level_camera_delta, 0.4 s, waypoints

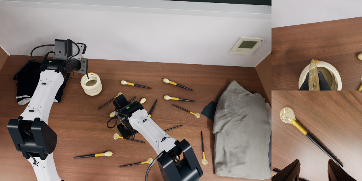R -14 820 213, -7 100 -6, 84 10 54, 33. L -239 692 516, 16 76 63, 98 -4 -20, 6. Camera 903, 2 88 47, 100 -2 0

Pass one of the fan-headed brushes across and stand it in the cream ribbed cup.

R508510490508453497501 L499575494496501499494
